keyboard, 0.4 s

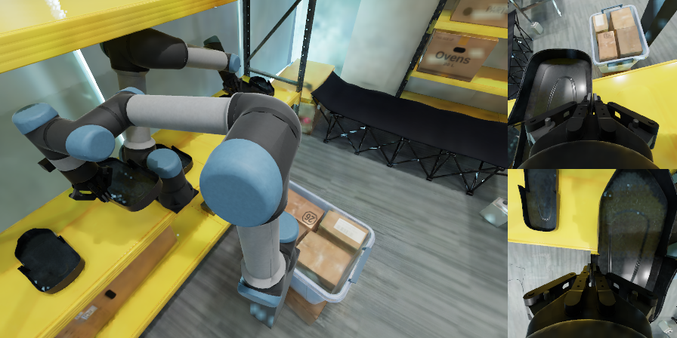R -450 572 432, 4 100 3, 44 -4 89, 3. L -83 649 1158, 42 87 -24, -71 15 -69, 4. Camera 848, 0 72 69, 100 0 0

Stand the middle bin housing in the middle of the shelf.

R> a62 f80 w28 k2 e2 j1 x3 L> x4
